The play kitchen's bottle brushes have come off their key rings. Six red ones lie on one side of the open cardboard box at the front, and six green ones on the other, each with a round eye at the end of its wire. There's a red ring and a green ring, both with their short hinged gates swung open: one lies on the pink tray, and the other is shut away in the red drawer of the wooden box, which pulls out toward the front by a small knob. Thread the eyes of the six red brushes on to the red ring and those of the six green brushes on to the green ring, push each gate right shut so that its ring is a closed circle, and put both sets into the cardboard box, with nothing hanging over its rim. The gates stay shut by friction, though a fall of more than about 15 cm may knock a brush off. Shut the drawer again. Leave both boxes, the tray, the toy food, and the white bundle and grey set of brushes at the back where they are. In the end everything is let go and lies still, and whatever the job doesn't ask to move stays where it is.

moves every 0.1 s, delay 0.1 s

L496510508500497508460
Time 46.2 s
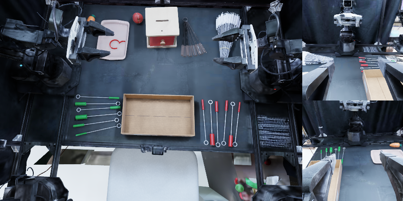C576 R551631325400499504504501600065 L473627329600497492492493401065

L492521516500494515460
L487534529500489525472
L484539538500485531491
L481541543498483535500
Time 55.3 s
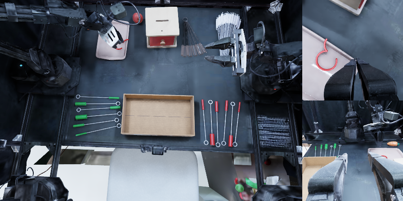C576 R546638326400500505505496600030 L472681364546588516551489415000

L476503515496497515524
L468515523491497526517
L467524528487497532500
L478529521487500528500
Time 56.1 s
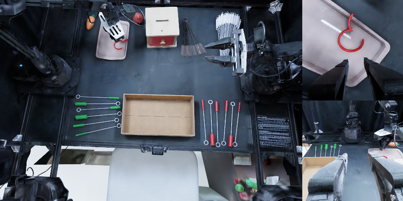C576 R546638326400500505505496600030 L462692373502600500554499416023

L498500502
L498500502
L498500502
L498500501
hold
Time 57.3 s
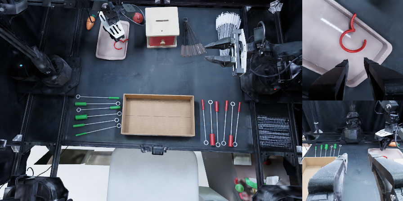C576 R546638326400500505505496600030 L461693375502600500560499420023

L490522511499473501500
L489522509498475502500
L488521506498478502500
L491518502499487502500
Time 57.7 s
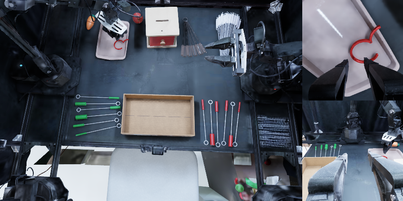C576 R546638326400500505505496600030 L460699380501600500580499440023

L494516499499494501500
L495515496
L495515496
L495515496
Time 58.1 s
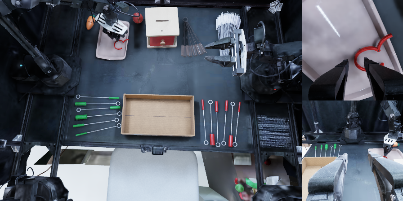C576 R546638326400500505505496600030 L459703381501600499584499446023

L495515496
L495510496
L495506496
L495504495
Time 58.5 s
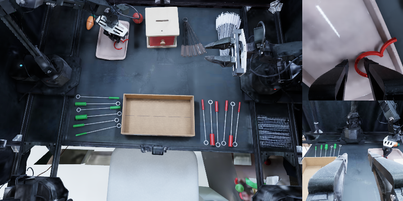C576 R546638326400500505505496600030 L459707381501600499584499446023

L495504495
L495504495
L495504495
L496503497
L498501499
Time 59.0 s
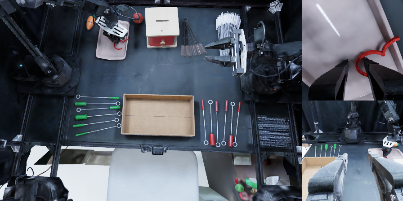C576 R546638326400500505505496600030 L458707380500600499584499446023

hold
hold
hold
L499500499500501500477
L499500499500500500477
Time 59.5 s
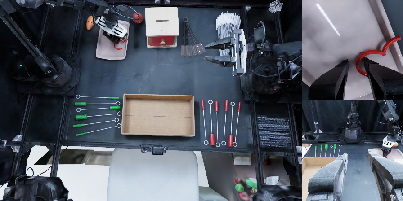C576 R546638326400500505505496600030 L458707380500600499585499447017

L500501499500500500488
L502500498
L501500498
L501500498
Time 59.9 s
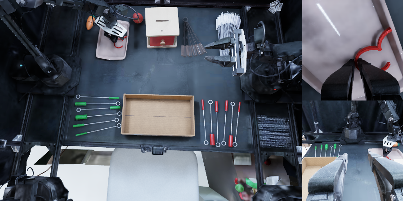C576 R546638326400500505505496600030 L457707381500600499585499447005

L501487498
L502474499
L508457497502502497496
L516445497505503493496
L530445485509507483496
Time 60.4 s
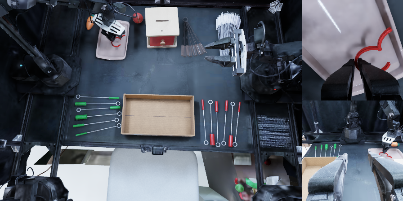C576 R546638326400500505505496600030 L456700379499600498585500447005

L541450475513509475496
L548459464513511468496
L550465458512512465496
R492511499503500500500 L550468457511511464496
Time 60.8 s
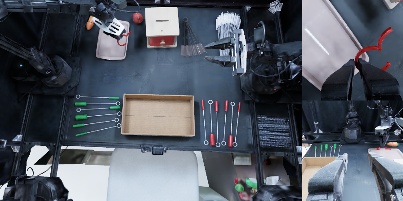C576 R546638326400500505505496600030 L468684369529595509576482438004

R484522498505500500500 L549469456510510464496
R472541496508499500500 L549469456507509462496
R465556495511499499500 L550468456505509460496
R459556495512499499500 L542472469504506466496
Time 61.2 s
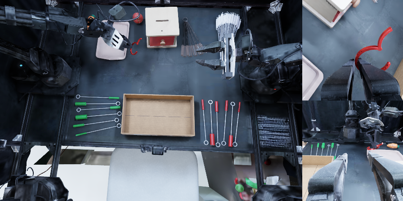C576 R538647326400499505505489599030 L484675353568572511556458429004

R474534496508500499500 L533478472499508474496
R469525497508500501500 L537479468496512473496
R470516497507500501500 L547482463494518468496
R471510499506500502500 L555484462494522465496
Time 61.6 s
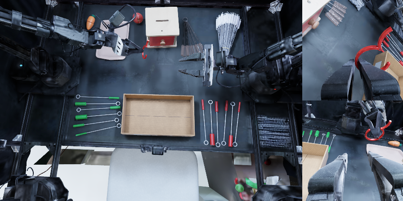C576 R526661325400502505505477597030 L497667344590543504533438429004

R484502499503500502500 L545490474495516471496
R493498500 L539491489496508477496
R499497500 L525492497498503486496
R500496500 L514492500501501492496
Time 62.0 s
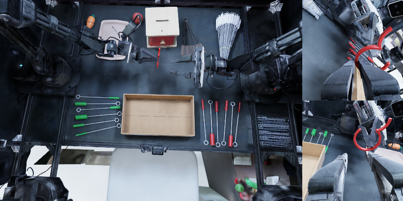C576 R520664325400501505505473596030 L511667335598515486502426432004

R501496500 L507491501502500495496
R501495500 L506491501502500497496
R501496500 L506492501503500497496
R501496500 L506492501503500497496
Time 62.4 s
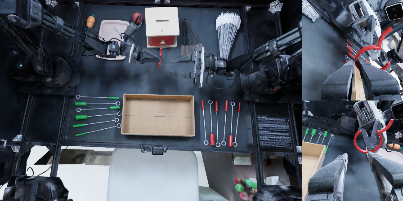C576 R520664325400501505505473596030 L512666335598512486499426433004

R501496500 L504494500
R501498500 L502496500
L501498500
hold
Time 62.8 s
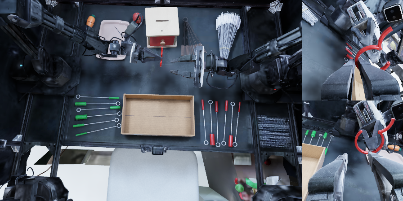C576 R520663325400500505505473596030 L513665335599510486498427431004

hold
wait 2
R491498499492505499500
R481493498484509500500
R471491496483508501500
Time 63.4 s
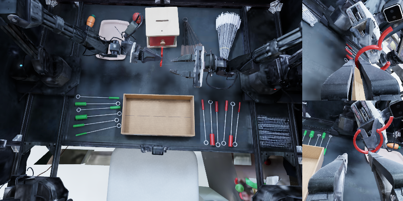C576 R519662326400500509509478597030 L513665335599509486497427431004

R467494497486507501500
R469498502492504500500
R472500501496502500500
R482502502
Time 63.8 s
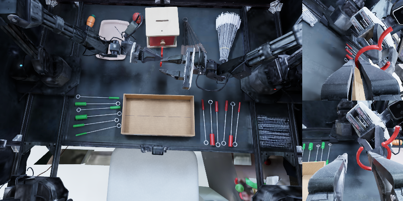C576 R509660325401500515515491598030 L513665335599509486497427431004

R490501502
R495501502
R496500502
R496501502499500500471
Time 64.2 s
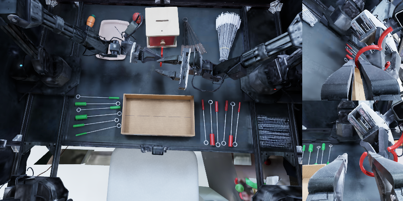C576 R507660325401500516516492598030 L513665335599509486497427431004

R496500502499500500471
R498501502500500500485
hold
hold
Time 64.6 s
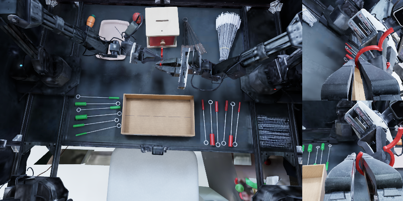C576 R506660326401501516516493598004 L513665335599509486497428431004

R499498500
R499498500
hold
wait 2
L500500501499500500514
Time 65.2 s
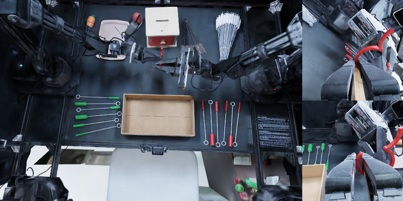C576 R506660326401501516516493598004 L513665335599509486497428431004

L500500501499500500513
L500500501500500500509
hold
hold
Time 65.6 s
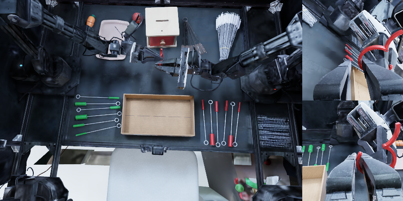C576 R505660325401500515515493599002 L513664335599509486497427431016

hold
L490500500
L480499501
L472495504509501498513
L469492504519502495513
L479490502534504490508
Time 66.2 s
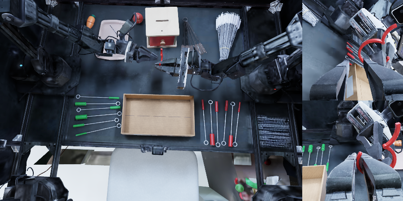C576 R505660325401500515515492599002 L507664336599509486496432427024

L490490501543505488500
L496492500539504489500
L498496499530502491500
L499499499516501495500
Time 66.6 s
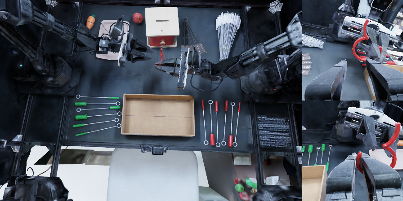C576 R505660325401500515515492599002 L504660337599501483484476404028

L499501499506500499500
L498502500
L498503500
hold
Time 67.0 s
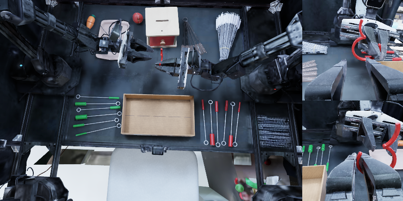C576 R506660325401500515515492599002 L504660337599499483483485403028

hold
hold
hold
hold
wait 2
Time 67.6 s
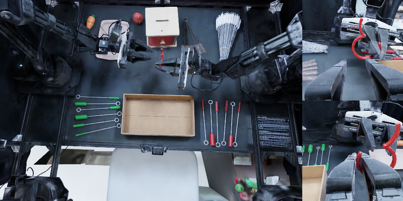C576 R506660326401500516515492599002 L504660337599500483483485403028

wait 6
L509497501503500495500
L518494501506500490500
L526494500506500490500
L529494497503501493500
L528495496501501497500
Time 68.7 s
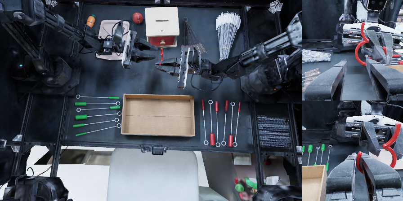C576 R506660326401500516515492599002 L509659338598492484483492402028

L525496496
L517497497
L510498497
L506499498
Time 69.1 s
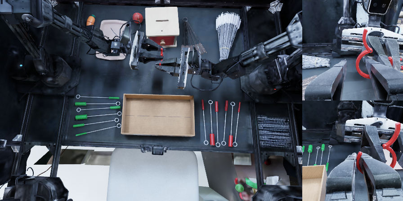C576 R506660326401500516516492599002 L515658337598491483483493402028

L504498498
L504499498500501499471
L504499498500501499471
L503498498500500499484
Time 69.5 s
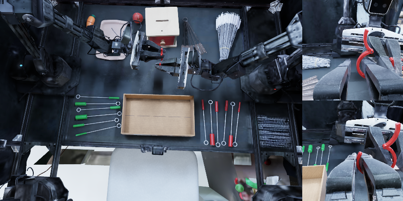C576 R506660326401500516516493598002 L516659336598491483482493402011

R500501498 L502498499500500499495
R500500498 L502498499500500499495
R500501498 L502498499500500499495
L501498499
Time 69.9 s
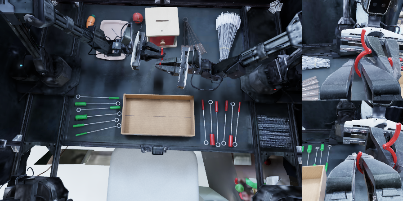C576 R506660326401500516516493598002 L516659336598490483482494402006

L501498499
L501498499
L501498499
L501498499
L501498499
L501498499
hold
R499500498500500500515
R499501498500500500515
R499500499500500500511
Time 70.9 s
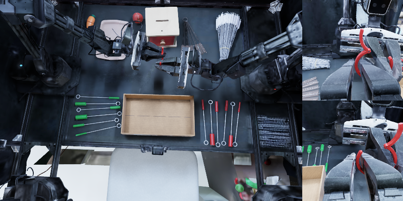C576 R506660326401500516516493598010 L517658336598490483482494402005

hold
hold
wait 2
R513501497
R527501495
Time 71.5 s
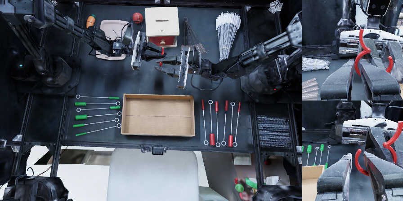C576 R507660326401500516516493598016 L517658336598489483482494402005

R543505484505495491500
R551510475509491483500
R553521459516479471500 L494507490500499502495
R551530449520470464500 L489514480500498503495
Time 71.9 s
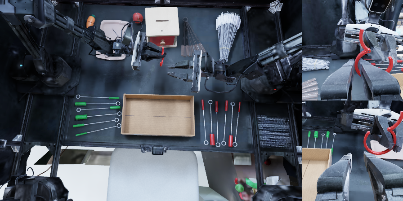C576 R519662318401513509506483598016 L517658336598490484483494402005

R535524465514477473500 L490512480500499503495
R536526463516475472500 L486516471500498504495
R541529455521468467500 L481524465501496506495
R547530444529463462500 L477529453501496507495
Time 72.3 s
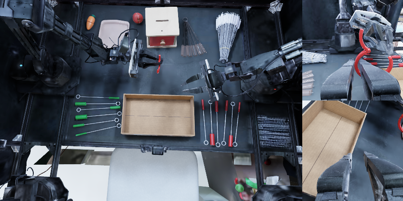C576 R533671303415550484465469588016 L513663329599493487486493401005

R549529442532462461500 L476533451501497507495
R547530447536461464500 L475536453502496508495
R546530449535460466500 L474535456503496508495
R542536454531460467500 L474535456504496508495
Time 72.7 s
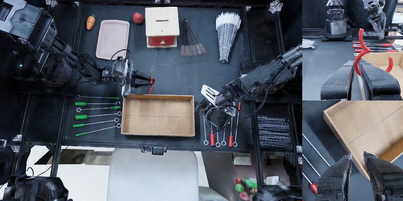C576 R549682281459589479416472546016 L505672311600500491491493401005

R538543458527462467500 L474535457505496508495
R524540474517476477500 L479528465505497506495
R513533486509489487500 L485520473504498504495
R503518495503497495500 L493512488502498502495
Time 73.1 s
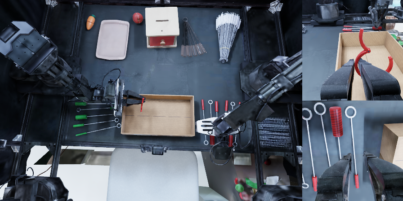C576 R561698268499600498400499501016 L495683296599509494494498400005

R500507499 L497505495
R499501498 L500503499
L500502499
L500502498
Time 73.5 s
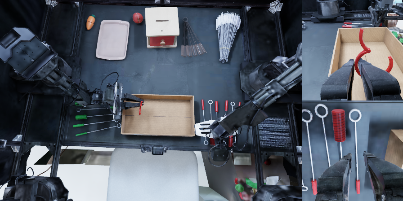C576 R561700267501600499400501501016 L495684295599510496496498400005

L500502499
L500502498
hold
hold
hold
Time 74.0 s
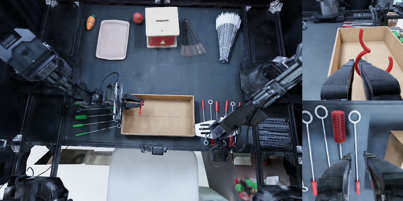C576 R561700267501600499400501501016 L495685295599510496496499400005

hold
R500504500
R500509500500499500500
R501514501
R502515501
R503517502
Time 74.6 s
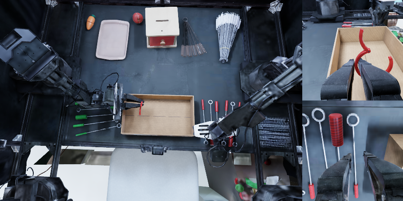C576 R560702266500600498400500500016 L495685295599510495496499400005

R505518503501499499500
R506517504
R506516504
R505511503
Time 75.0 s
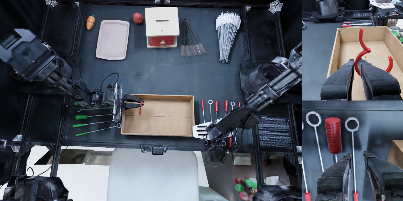C576 R560707266500600498400500499016 L495685295599510495496499400005

R505507504
R506505504
R506504504
R505504504
R505504504
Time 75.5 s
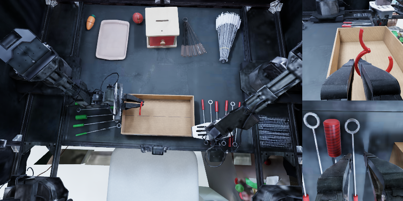C576 R560708266500600498400500499016 L495685295599510495496499400005

R504503503
R503501501
R502501501
hold
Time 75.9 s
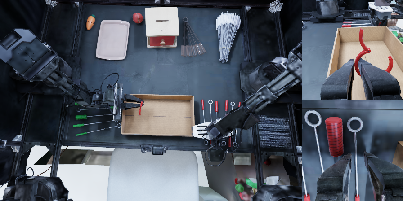C576 R561709267501600499400501499016 L495685295599510495496499400005

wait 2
R501500500501499500484
R501500500501499500484
R501501501501500500494
hold
